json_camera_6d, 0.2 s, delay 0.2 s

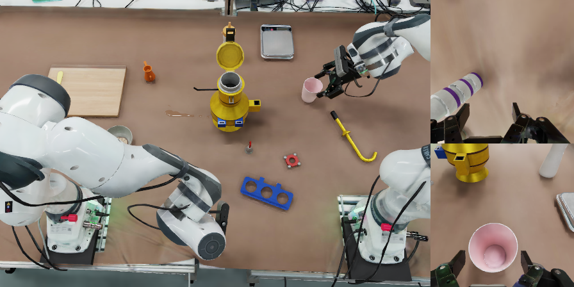R 407 -228 1313, -66 29 69, 4 -91 42, 84. L -95 215 1094, -24 -7 97, -15 99 4, 67. Camera 1158, -1 -44 -90
{"right": {"position": [0.407, -0.228, 1.313], "rotation": [-0.750, -0.301, -0.589, 0.037, -0.908, 0.417], "gripper": 0.084}, "left": {"position": [-0.095, 0.215, 1.094], "rotation": [0.960, 0.137, 0.243, -0.150, 0.988, 0.036], "gripper": 0.067}}

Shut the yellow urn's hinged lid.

{"right": {"position": [0.424, -0.267, 1.223], "rotation": [-0.714, -0.527, -0.461, 0.101, -0.729, 0.677], "gripper": 0.085}, "left": {"position": [-0.095, 0.216, 1.094], "rotation": [0.960, 0.137, 0.242, -0.150, 0.988, 0.034], "gripper": 0.067}}
